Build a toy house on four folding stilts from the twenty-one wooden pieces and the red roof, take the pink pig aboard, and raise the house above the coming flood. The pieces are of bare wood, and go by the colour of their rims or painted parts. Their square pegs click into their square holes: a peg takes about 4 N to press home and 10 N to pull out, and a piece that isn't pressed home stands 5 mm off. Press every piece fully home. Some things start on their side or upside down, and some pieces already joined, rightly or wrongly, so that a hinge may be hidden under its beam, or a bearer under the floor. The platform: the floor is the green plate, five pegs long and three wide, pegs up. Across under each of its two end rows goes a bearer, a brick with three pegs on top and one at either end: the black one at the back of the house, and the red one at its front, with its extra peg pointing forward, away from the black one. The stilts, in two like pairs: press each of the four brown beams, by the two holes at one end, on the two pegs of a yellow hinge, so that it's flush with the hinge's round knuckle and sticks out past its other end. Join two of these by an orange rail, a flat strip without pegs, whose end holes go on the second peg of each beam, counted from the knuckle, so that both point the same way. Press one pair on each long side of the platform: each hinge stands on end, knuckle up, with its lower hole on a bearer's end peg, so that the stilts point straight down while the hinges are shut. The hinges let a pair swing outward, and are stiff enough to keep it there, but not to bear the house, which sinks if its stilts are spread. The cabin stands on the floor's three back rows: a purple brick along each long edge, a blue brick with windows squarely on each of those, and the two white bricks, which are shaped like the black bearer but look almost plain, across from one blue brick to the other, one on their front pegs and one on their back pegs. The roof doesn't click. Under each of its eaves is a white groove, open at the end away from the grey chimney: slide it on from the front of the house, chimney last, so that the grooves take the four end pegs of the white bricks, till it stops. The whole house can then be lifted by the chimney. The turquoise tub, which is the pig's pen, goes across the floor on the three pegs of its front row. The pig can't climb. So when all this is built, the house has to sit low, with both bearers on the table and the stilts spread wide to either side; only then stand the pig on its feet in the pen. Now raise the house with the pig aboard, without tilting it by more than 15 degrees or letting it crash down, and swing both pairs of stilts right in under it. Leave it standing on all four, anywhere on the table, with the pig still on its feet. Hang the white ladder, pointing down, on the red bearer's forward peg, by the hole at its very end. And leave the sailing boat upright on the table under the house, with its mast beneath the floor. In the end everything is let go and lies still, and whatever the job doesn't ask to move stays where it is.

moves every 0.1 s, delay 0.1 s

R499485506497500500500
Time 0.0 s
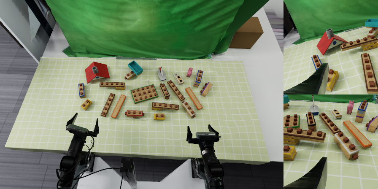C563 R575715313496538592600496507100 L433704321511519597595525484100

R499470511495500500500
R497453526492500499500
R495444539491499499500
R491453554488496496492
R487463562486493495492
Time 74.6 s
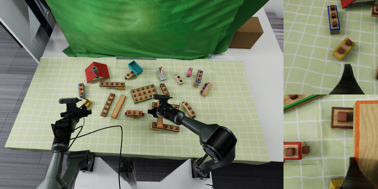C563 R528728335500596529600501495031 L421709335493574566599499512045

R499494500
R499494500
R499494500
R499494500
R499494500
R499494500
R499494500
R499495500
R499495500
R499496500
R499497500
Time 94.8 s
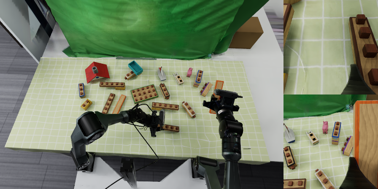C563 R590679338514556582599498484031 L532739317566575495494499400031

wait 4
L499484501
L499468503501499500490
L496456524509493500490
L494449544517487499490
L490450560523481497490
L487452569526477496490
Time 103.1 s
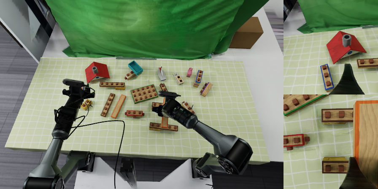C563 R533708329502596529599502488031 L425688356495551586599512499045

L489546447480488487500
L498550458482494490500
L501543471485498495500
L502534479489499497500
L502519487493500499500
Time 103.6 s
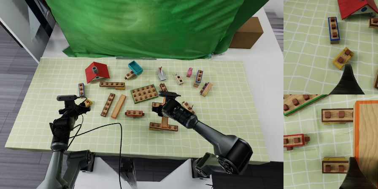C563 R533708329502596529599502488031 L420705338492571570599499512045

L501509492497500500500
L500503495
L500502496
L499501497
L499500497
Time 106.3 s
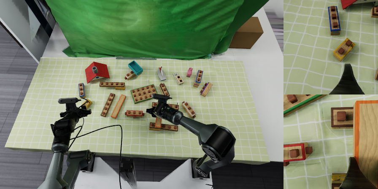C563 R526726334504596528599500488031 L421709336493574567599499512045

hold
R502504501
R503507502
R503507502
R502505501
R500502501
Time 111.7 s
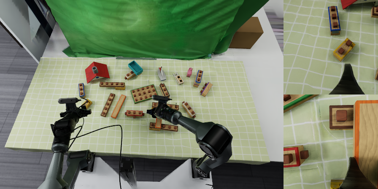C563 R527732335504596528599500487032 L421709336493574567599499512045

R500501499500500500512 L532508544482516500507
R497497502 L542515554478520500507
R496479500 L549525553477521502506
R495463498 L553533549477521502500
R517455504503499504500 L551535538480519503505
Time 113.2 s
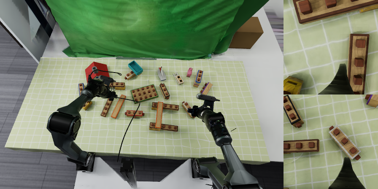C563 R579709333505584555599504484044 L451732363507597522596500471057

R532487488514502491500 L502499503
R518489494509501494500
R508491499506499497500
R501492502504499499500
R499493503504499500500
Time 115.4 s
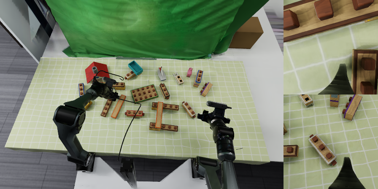C563 R589706329513574566599498483044 L453743368508597525595500469057

L499506496499498499493
L499504495
L499504495
L498504495
L498504495
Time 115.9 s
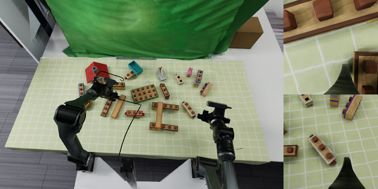C563 R589706329513574566599498483044 L453744368508596525595500469050

L499503496498499500460
L499501498499499500460
L499500499499500500465
L499500499499500500470
L499500499499500500470
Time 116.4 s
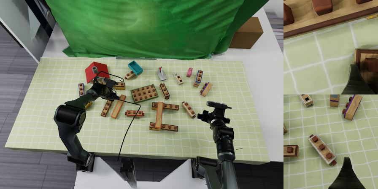C563 R589706329513574566599498483044 L453744367508597524595499470031

L500500499499500500470
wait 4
L499484500
L497468499
L474463491500505501490
L452462485501510502490
L438469474501515502490
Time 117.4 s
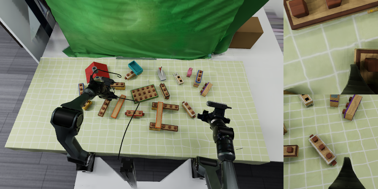C563 R589706329513574566599498483044 L448738365508597521595499468031

L436476464500518501490
L445480459501519500490
L454482460503519500490
L468494470504514500490
L479506481503509500490
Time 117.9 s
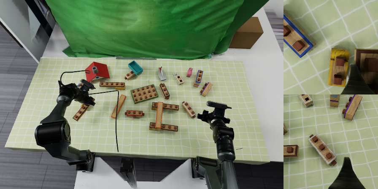C563 R589706329513574566599498483044 L423729351513597519586498448031

L490508491502505500490
L495503498503502501490
L498499502503501501490
L498499503
L498498502
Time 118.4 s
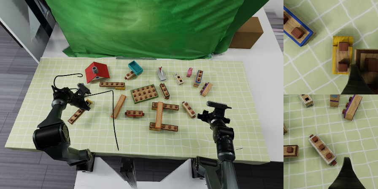C563 R589706329513574566599498483044 L420731347516597518582497443031

L498498502
L499499502
L499498501
L500498501
hold
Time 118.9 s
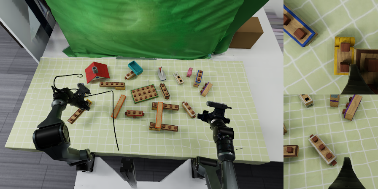C563 R589706329513574566599498483044 L419731348515597520582499443031

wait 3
L498501505
L495501509
L494502513
L492504515
L493505513
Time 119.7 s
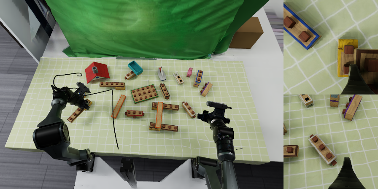C563 R589706329513574566599498483044 L419730350515597520582499443031

L494506512
L495505509
L496505507
L496504506
L497504506
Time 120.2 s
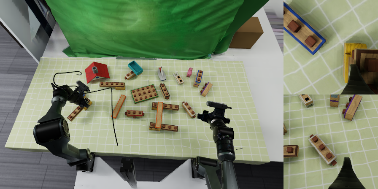C563 R589706329513574566599498483044 L417732352515597520582499443031

L497504505
L497504505
L498503504
L498504503
L498504503
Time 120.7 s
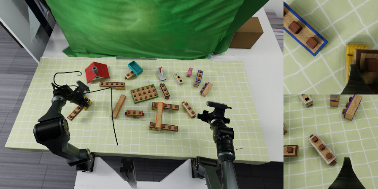C563 R589706329513574566599498483044 L417733353515597520582499443031

L498504503
L498505502
L499505502
L499506501
L499506501
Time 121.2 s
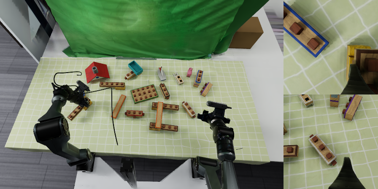C563 R589706329513574566599498483044 L417733354515597521582500443031

L499506501
L499506500
L499505499
L499505499
L500505499
L500504499
L500504499
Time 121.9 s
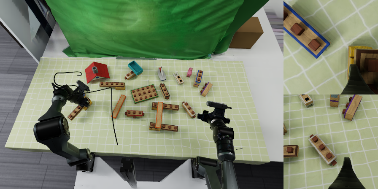C563 R589706329513574566599498483044 L416734354515597521582500443031

L500503499
hold
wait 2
L502510493497500500490
L503521486494501499490
L505526481491502499490
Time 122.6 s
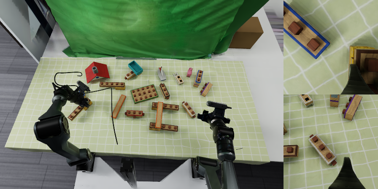C563 R589706329513574566599498483044 L416735354515597520582499443031

L506530475488503498490
L506530473487502498490
L506529473487502498490
L506527475488502498490
L506527475488502498490
L504517485493501499490
L502507495497500499490
L501504498499500500490
L501501500500500500490
L501502500
L501503498
L501502498
L502503498
L502503498
L501502498
L501502498
L501503498
L502488499
L502474499500502500490
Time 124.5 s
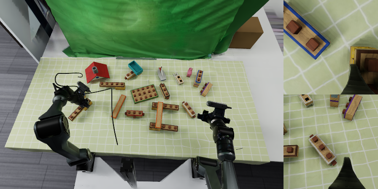C563 R589706329513574566599498483044 L416736354515597520582500443031

L510472504500518500490
L517473510502532501490
L520483511503539502490
L522492510502539501490
L515507506501525500490
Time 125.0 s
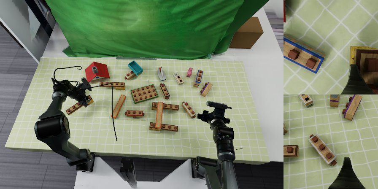C563 R589706329513574566599498483044 L421729356519597515561500421031

L509516504501513499490
L504513503501504499490
L502507503
L501501503
L501499503
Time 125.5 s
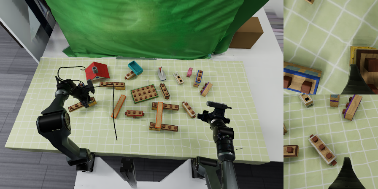C563 R589706329513574566599498483044 L423734356523597510547499412031

L501499503
L501499502
L501499502
L501499501
hold
hold
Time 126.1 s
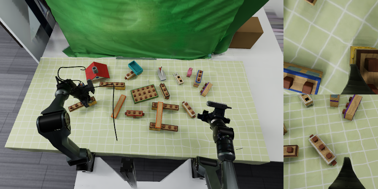C563 R589706329513574566599498483044 L423734357523597511547499412031

hold
L501503500
L502507501
L501510499
L501511498499501500490
L500508498
L500505499
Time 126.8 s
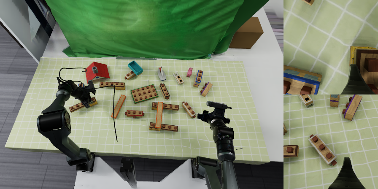C563 R589706329513574566599498483044 L424736356523597512546500411031

L500502499
L500502499
L500502499
L500502499
L500502499
L500502499
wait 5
L500501499500500500515
L500501500500500500515
L500501500500500500512
L500498501
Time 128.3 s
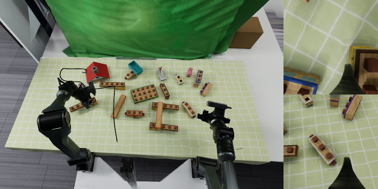C563 R589706329513574566599498483044 L424737356523597511546499411044

L497481500
L495466498
L502463509500486504500
L509468519499473508500
L520477528501463509513
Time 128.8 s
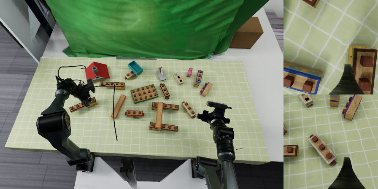C563 R589706329513574566599498483044 L425731358521597512552500414045

L527481533504459508513
L534480538510458504519
L539479542515457501513
L546477541518459496519
L552474540520461492513
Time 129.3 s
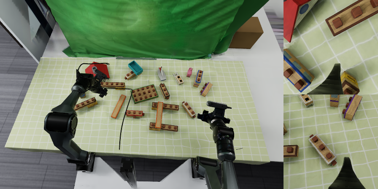C563 R589706329513574566599498483044 L440725369504597525588509454073

L551473535520466489518
L550473530519471487513
L534486524515481490506
L520498521511488493500
L508501515507495497500
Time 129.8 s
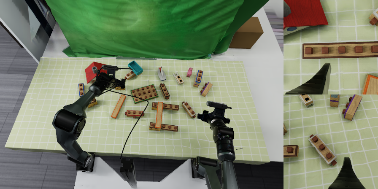C563 R589706329513574566599498483044 L461720379502589545600501493094

L501498510504497499500
L499495506503498500500
L499495505
L499494505
L499494504
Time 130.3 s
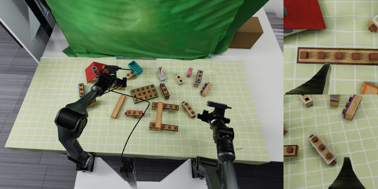C563 R589706329513574566599498483044 L462721382501588548600500497094

L500495504
L500495504
L501496503
L501497502
L500498501
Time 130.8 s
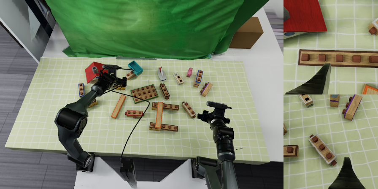C563 R589706329513574566599498483044 L462720383501587549600501498094

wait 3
L499507503
L499514507
L499520508
L498523508
L497522507
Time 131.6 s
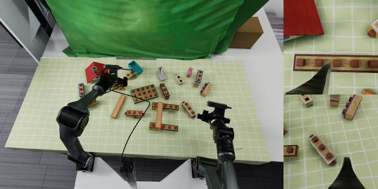C563 R589706329513574566599498483044 L463723385502586550600500496094

L496521505
L496519504
L496518503
L496516502
L496514500
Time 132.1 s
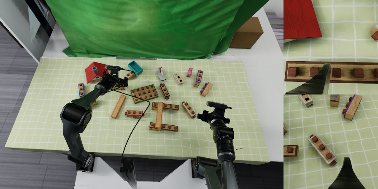C563 R589706329513574566599498483044 L463729388502586551600500496094

L496511499498500500495
L496508498498500500495
L496507497
L496507497
L497507497
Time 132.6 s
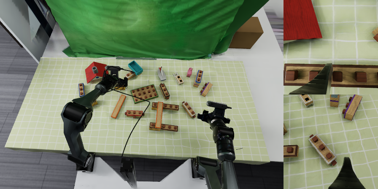C563 R589706329513574566599498483044 L463730389502586551600500496090

L497507496
L498506496498499500460
L498504497499499500460
L499503498499499500460
L499504497499500500460
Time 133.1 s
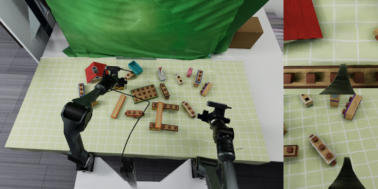C563 R589706329513574566599498483044 L462731389502586551600499496049

L499503497499500500460
L499503497499500501475
L500502498499500500495
L500502498
L500502498
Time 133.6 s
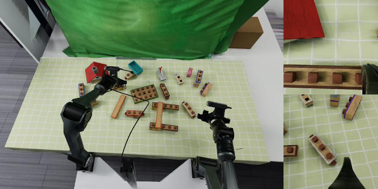C563 R589706329513574566599498483044 L462731389502586551600499497000

L500502498
L500502498
L500501498
L500501498
L500501498
L500501499
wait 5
L500490499
L500479499
L500480500
L500482503
L501483508504500500540
